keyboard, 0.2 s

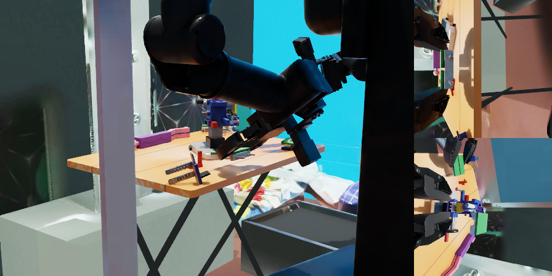R 127 188 1389, -88 30 -36, -39 -2 92, 21. L 55 275 1194, -58 63 52, -66 1 -75, 64. Camera 311, 0 20 98, 100 0 0

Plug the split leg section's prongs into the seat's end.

R> a8 f29 w4 q3 l2 x1 L> a16 r21 e2 x41
